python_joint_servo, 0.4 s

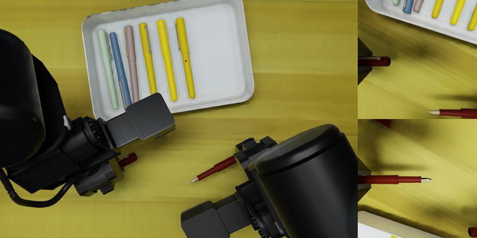R joints -99 -24 134 -135 -60 57 -13, 256 -96 69, 19 10 -98, 86 47 21, 12. L joints -82 42 -111 -116 108 63 26, 234 118 70, -18 -11 -98, -87 -45 21, 13. Camera 300 2 698, 2 2 -100, 0 -100 -2
right.servo_j([-1.732, -0.416, 2.347, -2.359, -1.049, 1.002, -0.224])
right.gripper.move(0.012)
left.servo_j([-1.430, 0.728, -1.932, -2.017, 1.893, 1.094, 0.450])
left.gripper.move(0.013)

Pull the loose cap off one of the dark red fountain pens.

right.servo_j([-1.712, -0.374, 2.390, -2.255, -0.992, 0.926, 0.036])
right.gripper.move(0.000)
left.servo_j([-1.375, 0.746, -1.955, -2.049, 1.881, 1.059, 0.717])
left.gripper.move(0.000)
